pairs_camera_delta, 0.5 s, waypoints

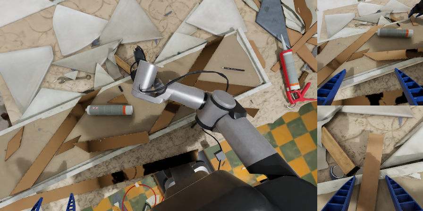R -79 -182 735, -11 -38 92, 97 -23 2, 63. L -363 336 489, -11 -75 66, 99 -12 3, 102. Camera 795, 0 -10 -100

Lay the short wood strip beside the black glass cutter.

R: position x=+0 y=+2 z=+7 rotation rx=-0.1 ry=-0.2 rz=+0.7 grip=-1
